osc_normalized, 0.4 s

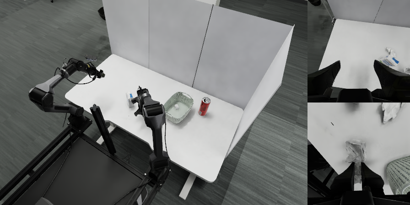R 251 -42 67, 0 -1 -100, 93 -36 0, 13. L 258 333 248, 57 6 -82, 15 -99 2, 89. Camera -326 -486 1149, 51 33 -79, 54 -84 0

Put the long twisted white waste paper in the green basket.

[0.009, 0.005, 0.027, 0.000, 0.000, 0.000, 1.00, 0.000, 0.000, 0.000, 0.000, 0.000, 0.000, -0.79]
